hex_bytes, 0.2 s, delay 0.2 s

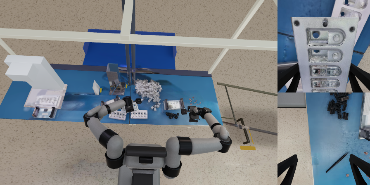R 451 1242 453, -14 99 1, 3 -1 100, 89. L -58 1253 536, 6 100 5, 23 4 -97, 76. Camera 1352, 2 88 48, 100 -2 0

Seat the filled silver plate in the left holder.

8008008008008008000027417887FA8117E77B84F3
